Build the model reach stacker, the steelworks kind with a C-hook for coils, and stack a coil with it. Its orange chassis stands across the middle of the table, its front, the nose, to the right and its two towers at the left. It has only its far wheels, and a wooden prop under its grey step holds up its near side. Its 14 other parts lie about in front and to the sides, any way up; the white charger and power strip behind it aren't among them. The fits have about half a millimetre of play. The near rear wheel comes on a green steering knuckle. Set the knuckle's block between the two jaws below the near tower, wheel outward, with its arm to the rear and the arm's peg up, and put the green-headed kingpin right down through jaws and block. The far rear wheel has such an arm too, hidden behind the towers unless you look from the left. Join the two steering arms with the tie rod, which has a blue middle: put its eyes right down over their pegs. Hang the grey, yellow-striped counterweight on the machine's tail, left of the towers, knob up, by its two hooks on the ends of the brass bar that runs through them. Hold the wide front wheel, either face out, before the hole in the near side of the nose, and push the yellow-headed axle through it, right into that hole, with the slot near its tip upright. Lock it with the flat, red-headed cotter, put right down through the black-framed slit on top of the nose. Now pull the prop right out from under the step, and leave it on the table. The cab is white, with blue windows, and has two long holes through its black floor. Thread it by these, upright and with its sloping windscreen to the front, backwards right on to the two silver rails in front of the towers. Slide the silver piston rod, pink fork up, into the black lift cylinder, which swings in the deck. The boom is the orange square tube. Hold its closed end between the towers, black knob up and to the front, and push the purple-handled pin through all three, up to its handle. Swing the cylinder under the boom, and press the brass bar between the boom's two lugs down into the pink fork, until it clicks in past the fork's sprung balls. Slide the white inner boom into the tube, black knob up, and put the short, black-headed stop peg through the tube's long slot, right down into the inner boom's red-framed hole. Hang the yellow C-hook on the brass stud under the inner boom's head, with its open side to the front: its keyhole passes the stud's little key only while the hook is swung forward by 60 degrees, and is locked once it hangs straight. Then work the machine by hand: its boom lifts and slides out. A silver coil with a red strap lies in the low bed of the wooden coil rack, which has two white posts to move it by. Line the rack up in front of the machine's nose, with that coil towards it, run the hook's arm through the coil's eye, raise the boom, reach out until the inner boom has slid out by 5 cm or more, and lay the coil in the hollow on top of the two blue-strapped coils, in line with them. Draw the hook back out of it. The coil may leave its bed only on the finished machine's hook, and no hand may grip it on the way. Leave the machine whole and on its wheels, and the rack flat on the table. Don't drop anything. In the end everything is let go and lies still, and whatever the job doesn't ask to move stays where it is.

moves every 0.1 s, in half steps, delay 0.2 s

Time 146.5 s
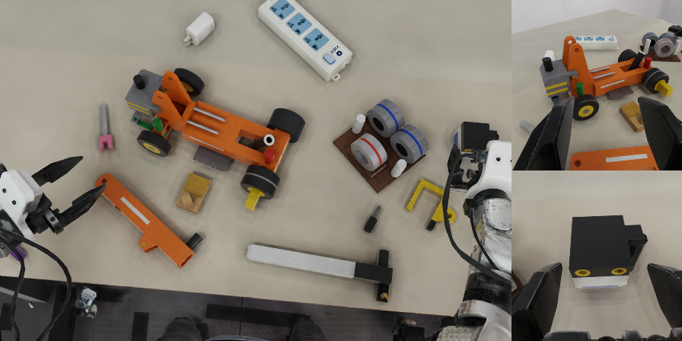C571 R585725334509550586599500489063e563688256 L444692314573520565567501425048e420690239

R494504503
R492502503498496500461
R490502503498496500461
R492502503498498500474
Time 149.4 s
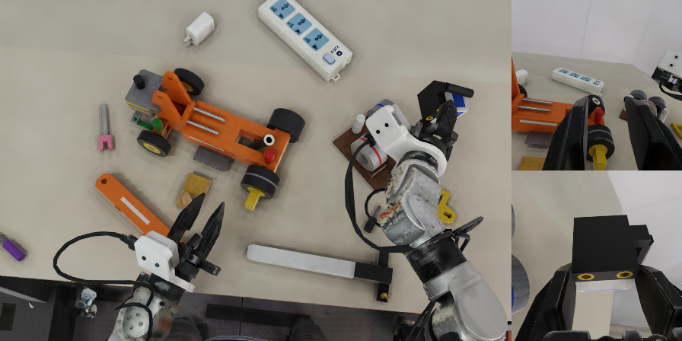C571 R567704342541532585538409515040e560679265 L485691304546492588586480453026e445708224

R450418515526482428490 L505498495
R445418514528480427490 L502498498
R443416512528480429490
R443418510528478429490
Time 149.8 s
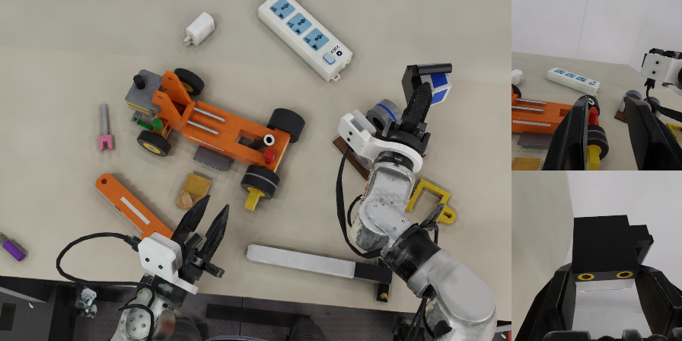C571 R558693344538506592495400508040e557676268 L486690304548491588585478452026e445708224

R443422508530478429490 Le485496506
R440430503530476429490 Le483496507
R437436499531476431490
R436444493533474433490
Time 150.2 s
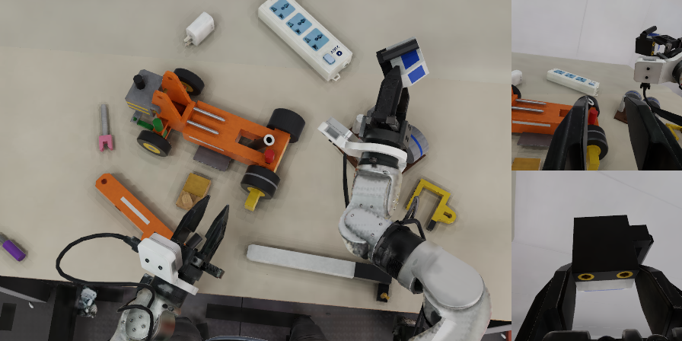C571 R548682346521481596456411492040e555673271 L486690303548491587585479451026e444708224

R434452487533472435490
R430462480533470435490
R428468476535468436490
R426482466536466438490
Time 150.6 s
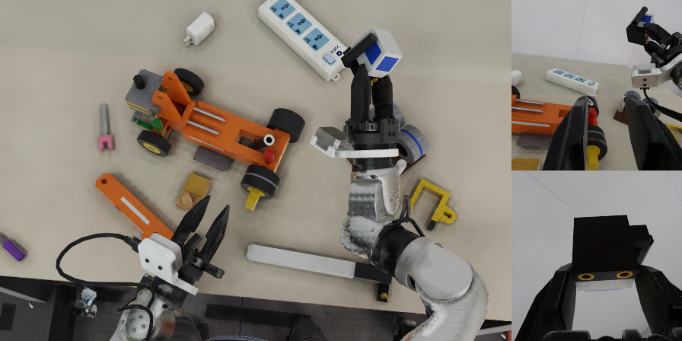C571 R537676345494463593429437470040e553672272 L486690303548491587585478452026e443708224

R426492460536464438490 Le485496508
R424508448536460440490 Le485496508
R423520442536458444490e497524496
R424534434535456447490e497532494
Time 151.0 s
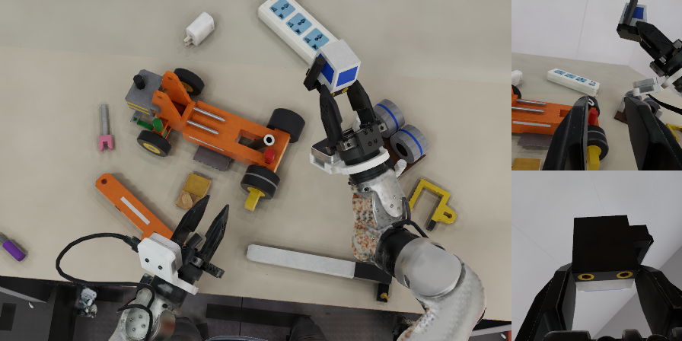C571 R524676339460456580422471445040e552672273 L486690304548491587585479451026e442707225

R423544430535454447490
R421546428535452449490
R425552428533452449490
R448540445527464460490
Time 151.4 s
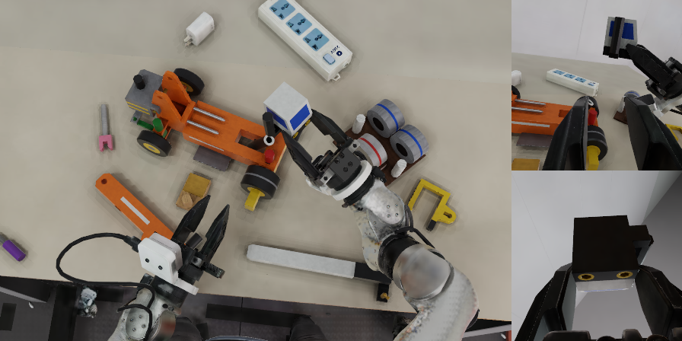C571 R510684327427462557437506423040e551677272 L486690304548491587585478452026e441707225

R464528461522474469490 Le485496508
R483512482514488484490 Le487496508
R493502493509496493490
R500494502506500499490
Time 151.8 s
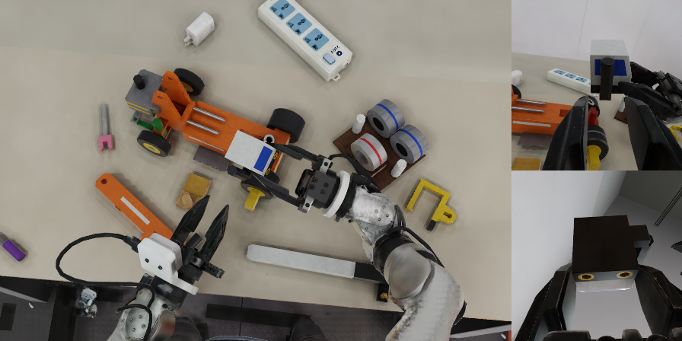C571 R500691317409474533460528413040e548679273 L486690304548491587585479452026e440707226

R503494504
R501492504
R501492504
R501494504
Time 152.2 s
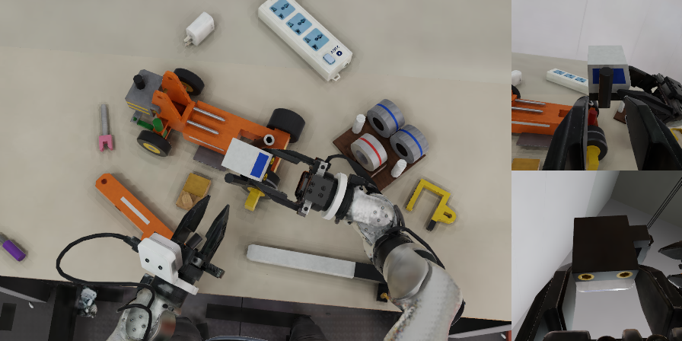C571 R499692316408476531462530412040e547680273 L486690304548491587585478452026e439707226

R501494504
R500494502
hold
hold
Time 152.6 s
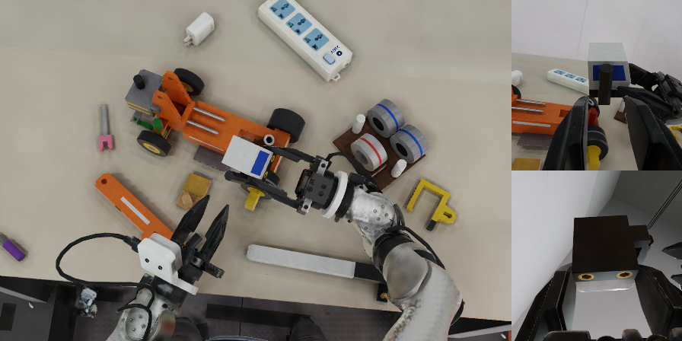C571 R500691317408475532462531413040e547680273 L486690304548491588585478452026e439707227

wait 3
L508496515
L514494528
L517498532
L509506521
L508506517
